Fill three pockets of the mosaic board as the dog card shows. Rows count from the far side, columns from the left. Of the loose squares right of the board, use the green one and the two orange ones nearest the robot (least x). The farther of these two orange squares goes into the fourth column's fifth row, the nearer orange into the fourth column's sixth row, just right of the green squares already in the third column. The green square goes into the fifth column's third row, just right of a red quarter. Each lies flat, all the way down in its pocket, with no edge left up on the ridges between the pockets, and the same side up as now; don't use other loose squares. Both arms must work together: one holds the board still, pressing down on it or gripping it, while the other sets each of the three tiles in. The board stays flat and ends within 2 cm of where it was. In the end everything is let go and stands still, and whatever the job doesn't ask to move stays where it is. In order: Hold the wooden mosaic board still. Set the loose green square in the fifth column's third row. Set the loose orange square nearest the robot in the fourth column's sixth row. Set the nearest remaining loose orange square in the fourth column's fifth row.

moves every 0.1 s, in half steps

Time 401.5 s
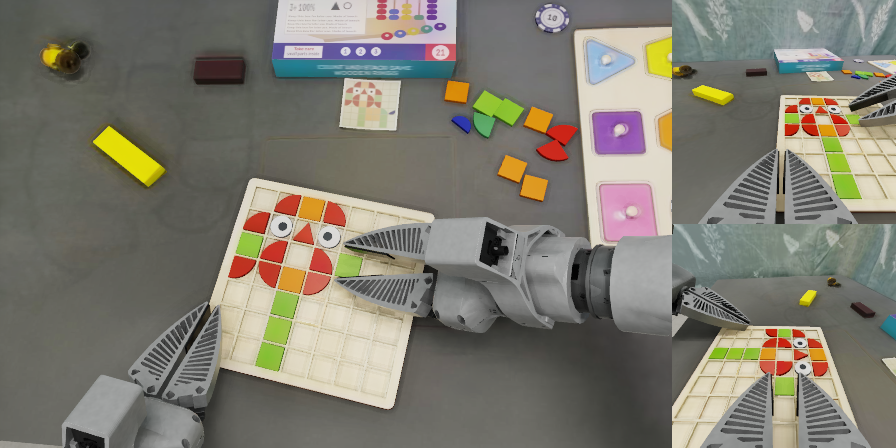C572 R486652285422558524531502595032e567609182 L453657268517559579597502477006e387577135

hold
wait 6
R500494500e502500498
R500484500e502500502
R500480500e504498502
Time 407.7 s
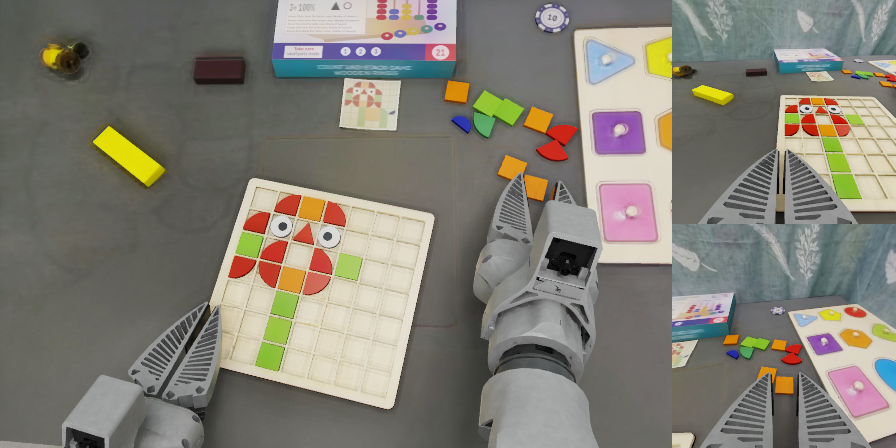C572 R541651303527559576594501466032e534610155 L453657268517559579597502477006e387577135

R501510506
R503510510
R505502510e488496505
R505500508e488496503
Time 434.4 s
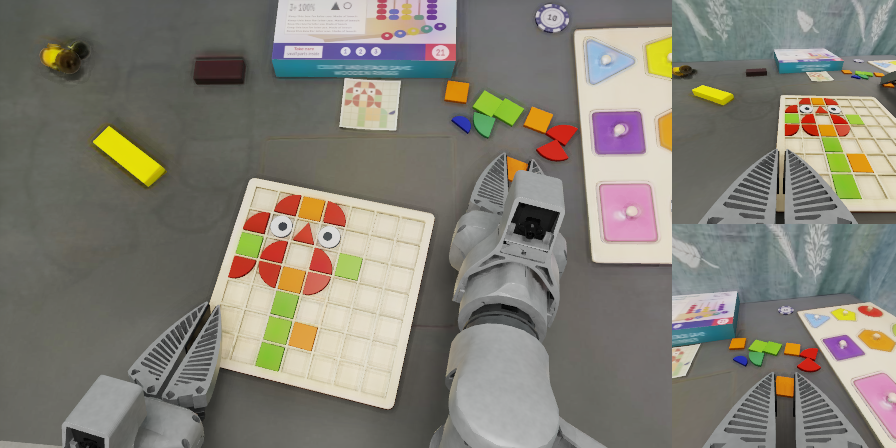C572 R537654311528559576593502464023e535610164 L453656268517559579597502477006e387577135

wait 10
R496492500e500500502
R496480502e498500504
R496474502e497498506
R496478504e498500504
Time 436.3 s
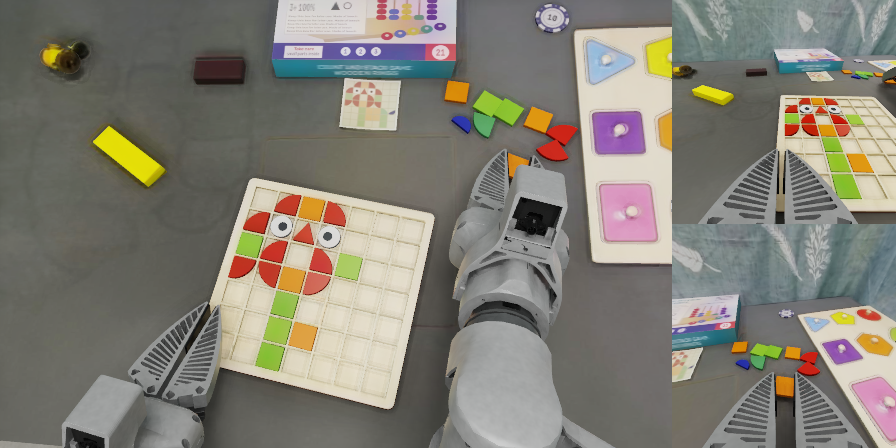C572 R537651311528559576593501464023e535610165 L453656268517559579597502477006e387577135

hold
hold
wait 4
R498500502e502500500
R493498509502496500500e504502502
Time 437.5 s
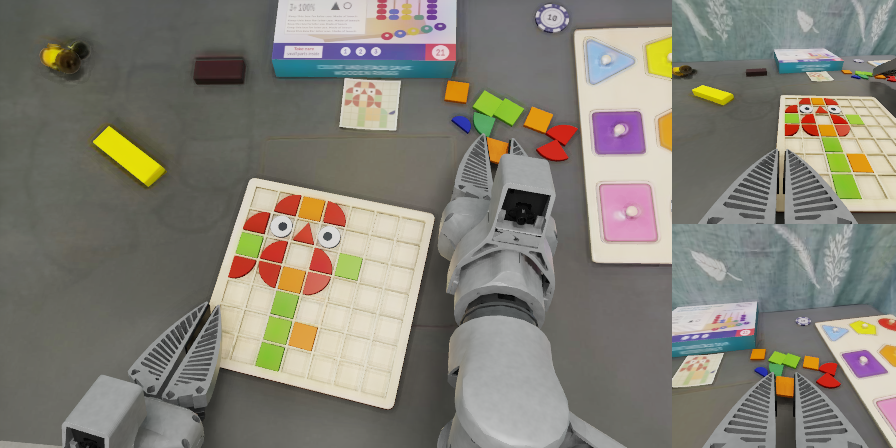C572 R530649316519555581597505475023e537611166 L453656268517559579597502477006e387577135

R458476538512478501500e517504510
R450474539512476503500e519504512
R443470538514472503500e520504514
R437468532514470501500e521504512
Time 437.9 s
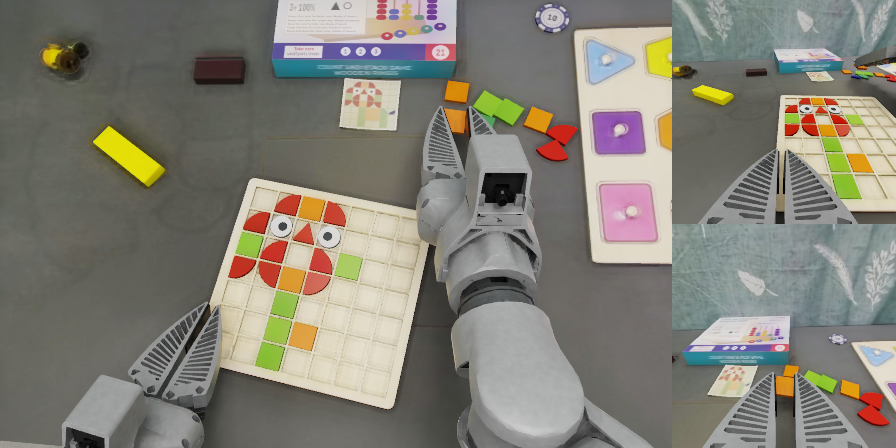C572 R517643324501548588599509494023e541611167 L453656268517559579597502477006e387577135

R432470527514468501500e523504514
R428468521514464499500e526502516
R425470512512462499500e528502517
R422474502512460497500e528502517
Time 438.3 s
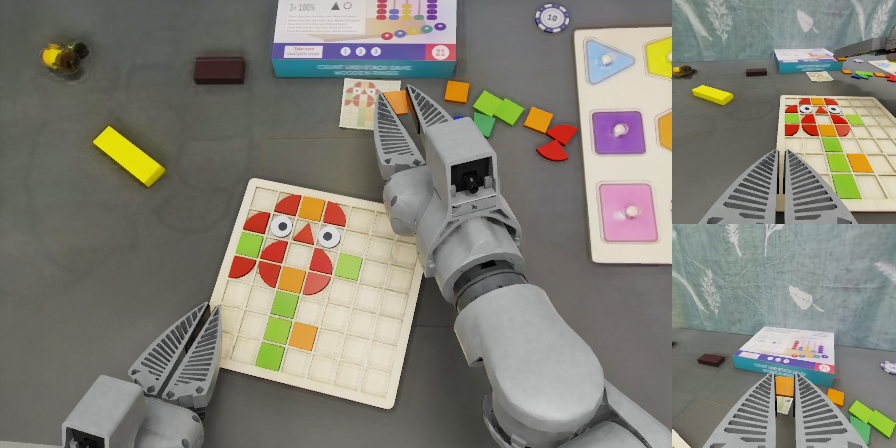C572 R501638327477541588597509522022e545612170 L453656268517559579597502477006e387577135

R423478492512458497500e528502515
R426484479510456495500e530500515
R431490469507456493500e530500517
R436496458507456493500e530500517
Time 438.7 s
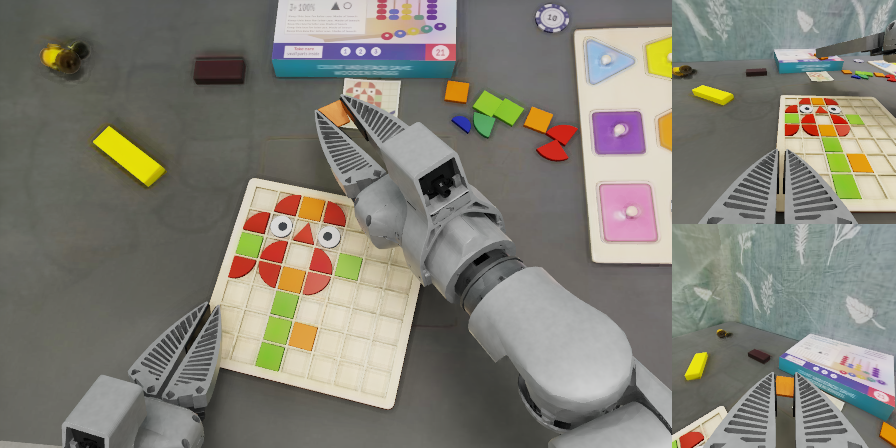C572 R484635321451537579586505552022e551612173 L453656268517559579597502477006e387577135

R440504448505456491500e530498515
R450512439503456490500e530498515
R461516432501456488500e528496517
R471524427499458488500e528496515
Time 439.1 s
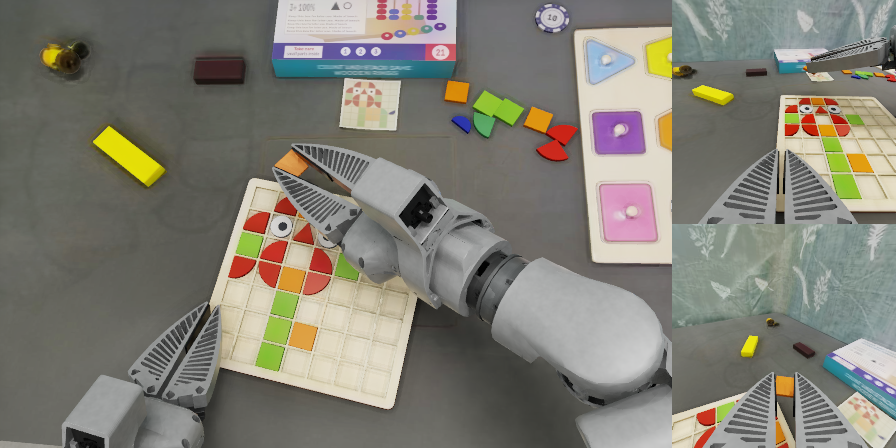C572 R472638307431541559565500576022e557612176 L453656268517559579597502477006e387577135

R481528426499460488500e527496513
R490530425497462486500e525496514
R500532424497464486500e525496514
R509532427495468488500e523496512
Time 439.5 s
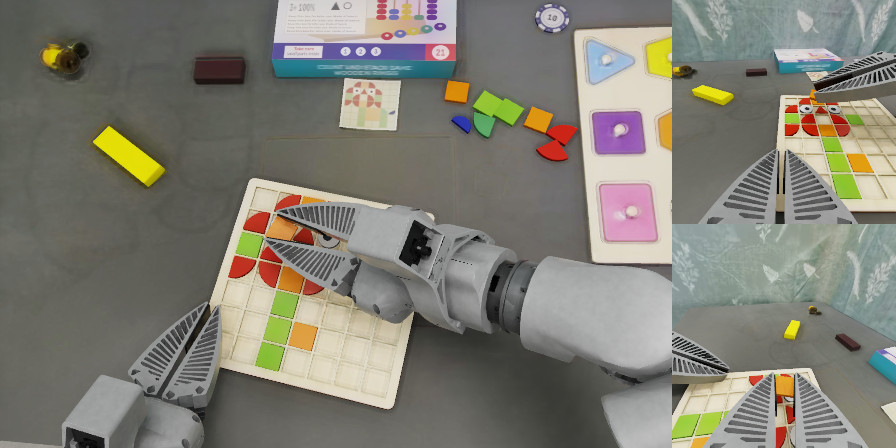C572 R469643291421548538542498591022e561611179 L453656268517559579597502477006e387577135

R515532430495470488500e521496510
R520530436495472488500e519496510
R523526445495476488500e517496510
R521522454495482488500e513496507
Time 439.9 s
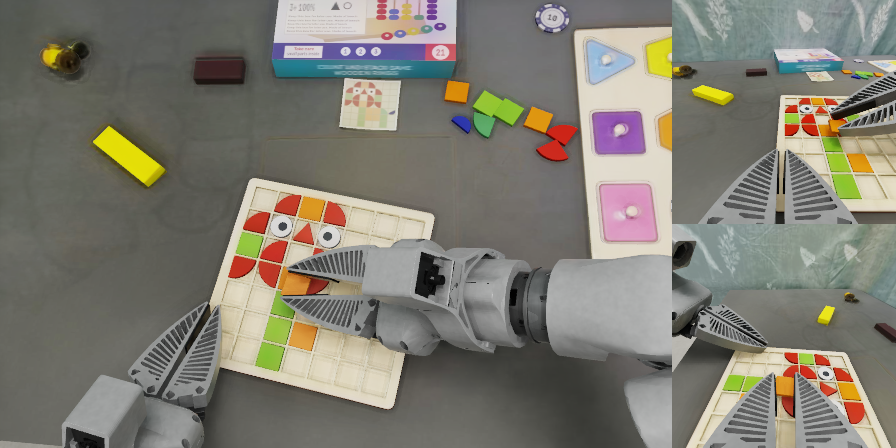C572 R472649277419555520525500597022e565610180 L453656268517559579597502477006e387577135

R519518464497486490500e511498505
R515514472497490494500e508498503
R511510485500494496500e504498504
R508506495e502500502
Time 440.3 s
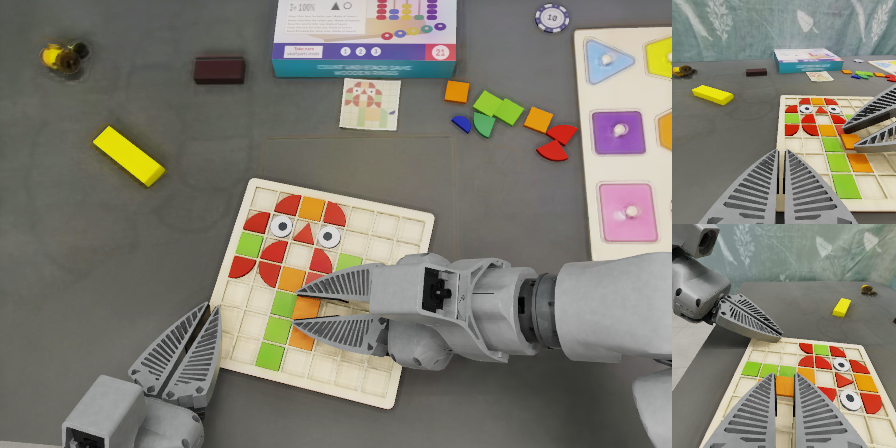C572 R474651272420558514519502598022e566610181 L453656268517559579597502477006e387577135

R504504500
hold
hold
hold
hold
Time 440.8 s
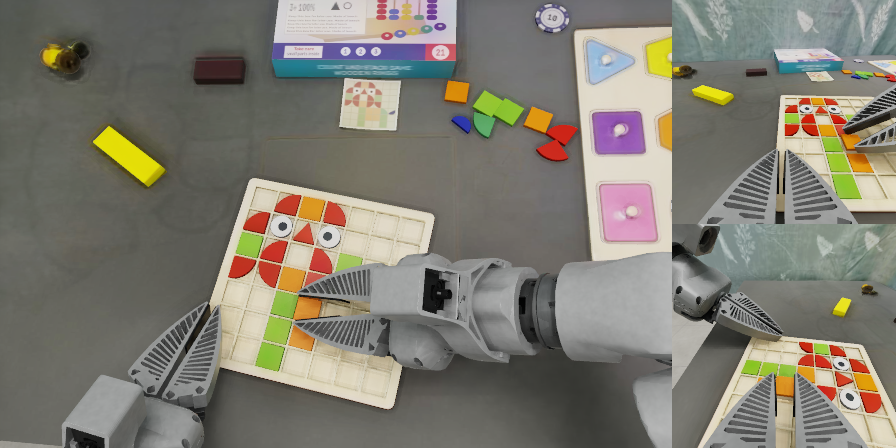C572 R474651272420559514519501598022e566610181 L453656268517559579597502477006e387577135

hold
Re500500502
R502506500e498500498
R500508500498502500500e498502496
R500504500e498502496
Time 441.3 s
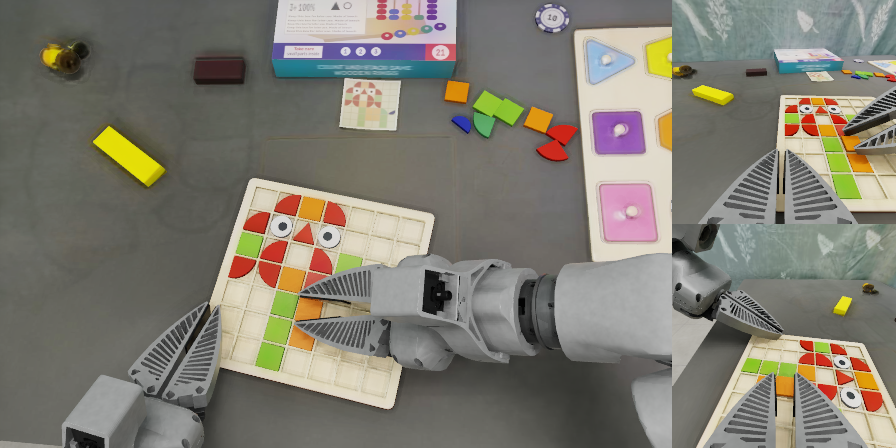C572 R474652272420559514518501598022e566610181 L453656268517559579597502477006e387577135

hold
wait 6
Re500500498
Re500502496
R500502500500502500500e501502494
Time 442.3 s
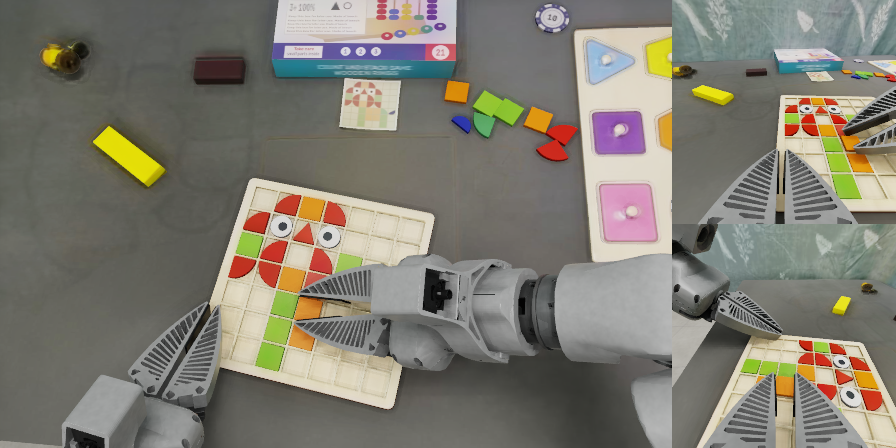C572 R474652272420559515519502598022e566610180 L453656268517559579597502477006e387577135

Re501502494
hold
hold
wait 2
R500500500502500500514
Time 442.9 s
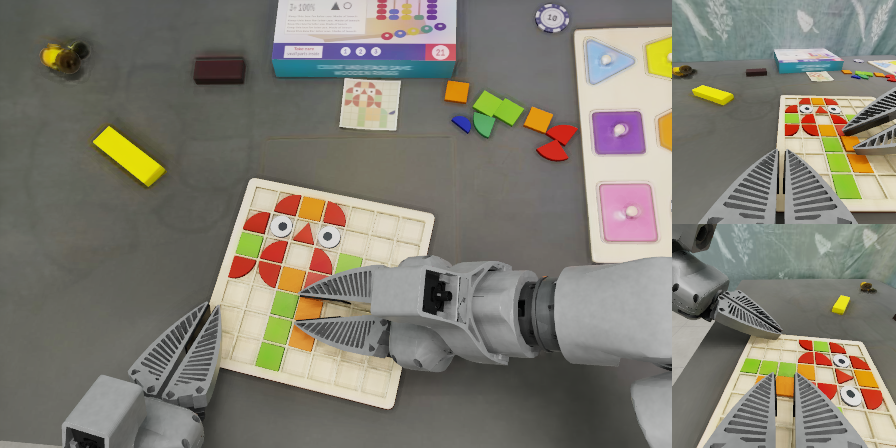C572 R474652272420559515520502598024e566610180 L453656268517559579597502477006e387577135

R500500500500500500511
R500500500500500500506
hold
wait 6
R500484502e500500504
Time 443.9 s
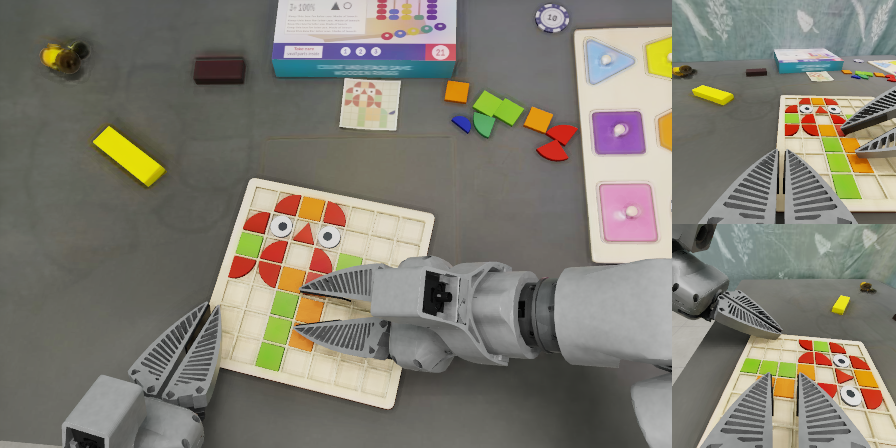C572 R474652272420559515520502598032e566610180 L453656268517559579597502477006e387577135

R500456502e505496510
R500446502e505496512
R500466504e505498508
R500488502
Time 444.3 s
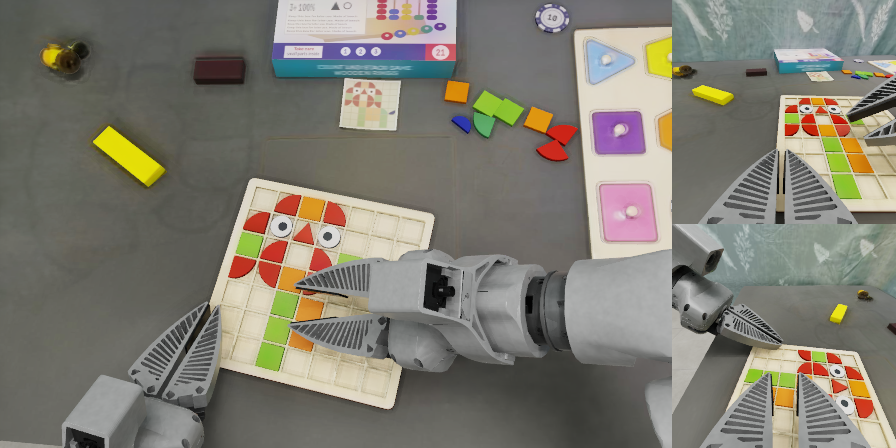C572 R474645272421559515520502598032e567609181 L453656268517559579597502477006e387577135

R502496502
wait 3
L500498500500500500514
L500498500500500500510
L500498500500500500505
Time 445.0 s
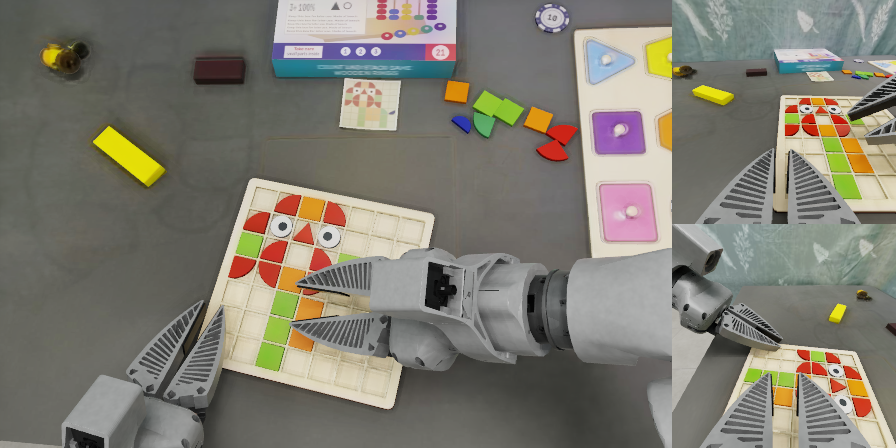C572 R475645273421559515520501598032e567609181 L453656268517559579597502477016e387577135

hold
L500488500
L500478500
L499474492
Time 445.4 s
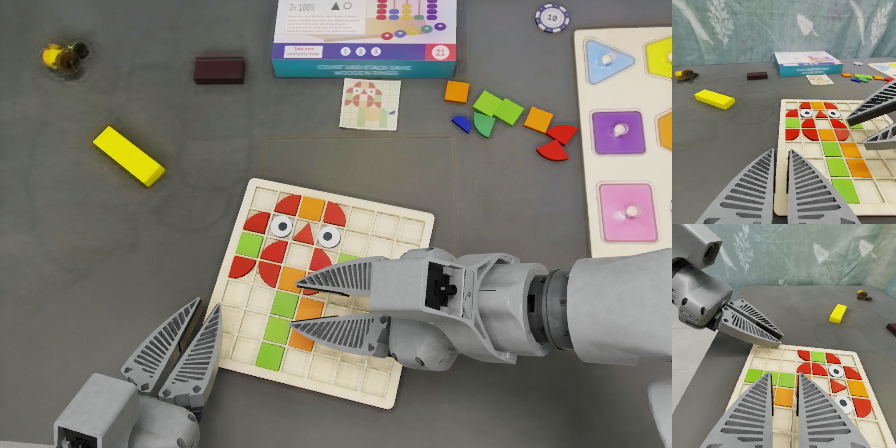C572 R475645272421559515520501598032e567609181 L452653268517559579597503477016e387576135

L498476484
L498478478
L498480478
L498480478
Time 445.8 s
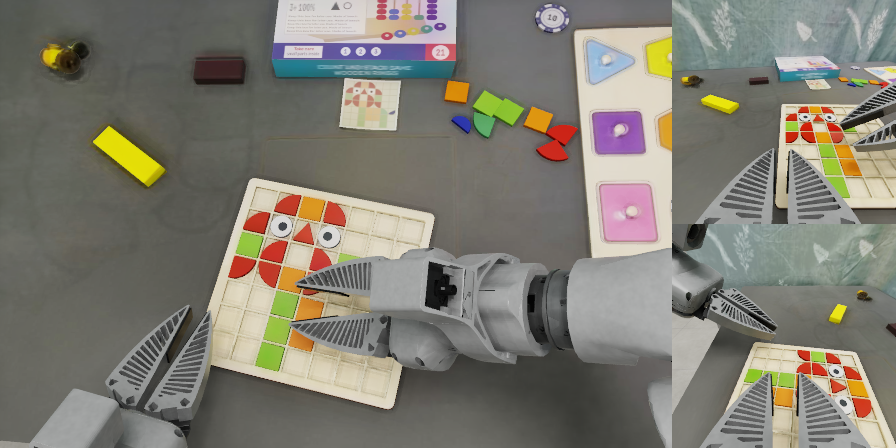C572 R475645272421559515520501598032e567609181 L452648265517559579597503477016e386573131

L498482480
L501492486
L503500492
L504500498
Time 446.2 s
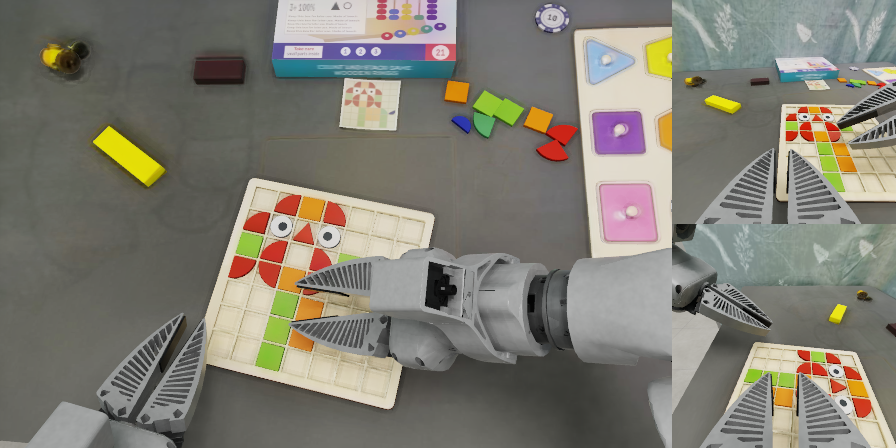C572 R475645272421559515520501598032e567609181 L451647263517559579597503477016e386571129

hold
hold
hold
hold
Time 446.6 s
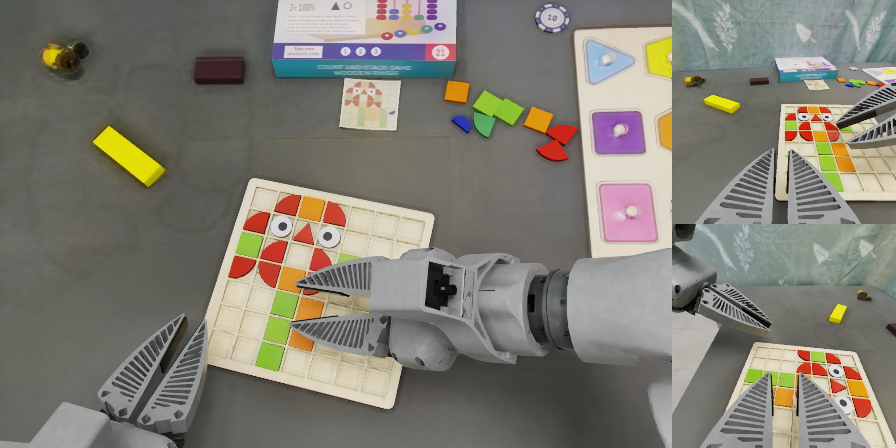C572 R475645272421559515520501598032e567609181 L451647263517559579597502477016e386571129

hold
hold
hold
hold
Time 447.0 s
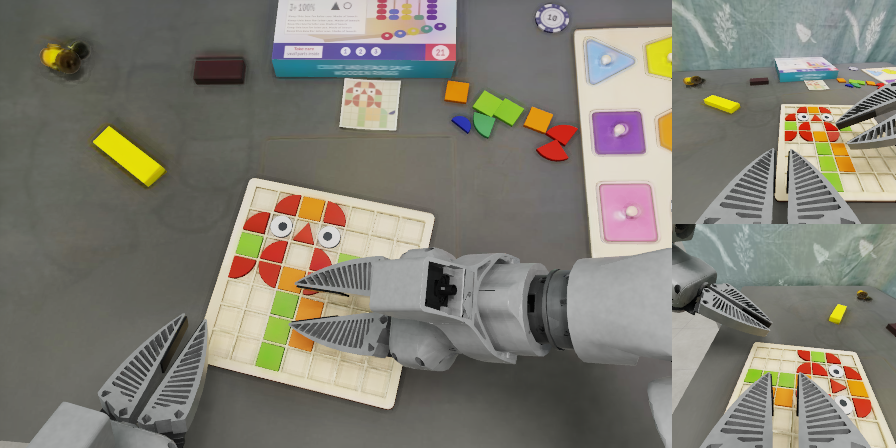C572 R475645272421559515520501598032e567609181 L451646263517559579597502477016e386571129

hold
hold
hold
hold
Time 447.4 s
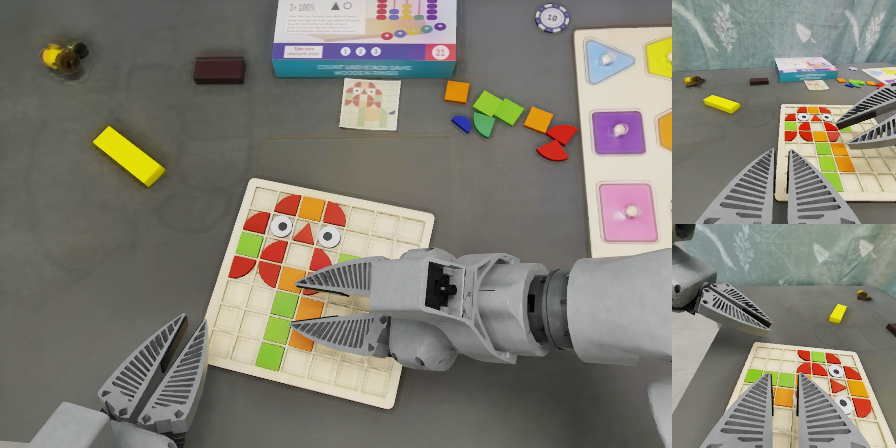C572 R475645272421559515520501598032e567609181 L451646263517559579597502477016e386571129

done
